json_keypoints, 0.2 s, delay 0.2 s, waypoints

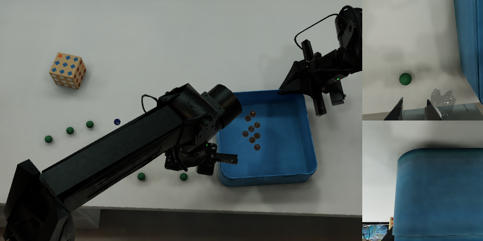R 458 -193 56, -5 66 -75, -100 -7 1, 3. L 282 1 67, -1 -1 -100, -16 -99 1, 21. Camera 26 0 872, 40 3 -91, 2 -100 -2
{"right": {"points": [464.7, -272.1, 145.6, 469.6, -192.1, 55.5, 447.0, -193.7, 55.7]}, "left": {"points": [283.6, 2.3, 187.2, 278.6, -18.6, 67.4, 285.2, 21.5, 67.0]}}

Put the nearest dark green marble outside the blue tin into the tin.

{"right": {"points": [466.9, -272.2, 145.4, 469.2, -192.2, 55.5, 449.1, -193.7, 55.8]}, "left": {"points": [281.7, 10.7, 175.2, 277.3, -10.4, 55.5, 283.9, 29.0, 55.0]}}
